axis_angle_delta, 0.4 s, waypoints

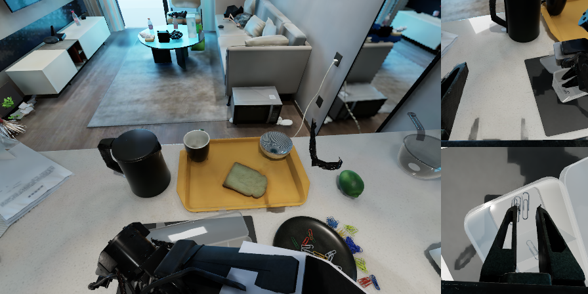R 252 192 60, 17 40 -90, 97 -23 8, 16. L 148 322 285, 96 -8 -26, -10 -99 -8, 101. Camera 170 37 573, 68 -1 -74, 0 -100 0

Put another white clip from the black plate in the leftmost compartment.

right position: 0.2 -0.5 2.0; rotation: -0.22 0.29 -0.93 5.6; gripper: 1.6
left position: 0.0 0.0 -0.3; rotation: -0.28 -0.48 -0.83 0.2
